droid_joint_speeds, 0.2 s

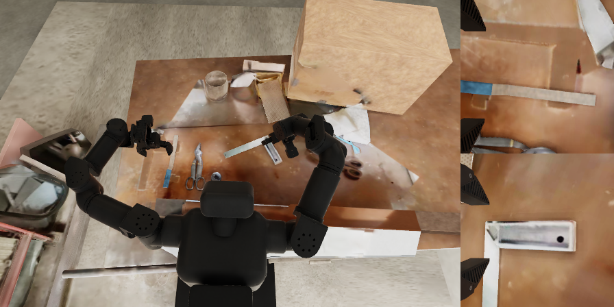R joints -117 -26 155 -81 49 -26 7, 585 -220 84, 39 12 -91, -44 90 -8, 74. L joints -86 69 -86 -86 162 66 74, 433 359 147, 0 0 -100, 9 -100 0, 108. Camera -169 -26 1324, 47 2 -88, 4 -100 0

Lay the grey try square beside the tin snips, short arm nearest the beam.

[0.01, -0.02, -0.02, 0.01, -0.26, 0.01, 0.15, 0.31, 0.00, 0.00, 0.00, 0.00, 0.00, 0.00, 0.00, 0.00]
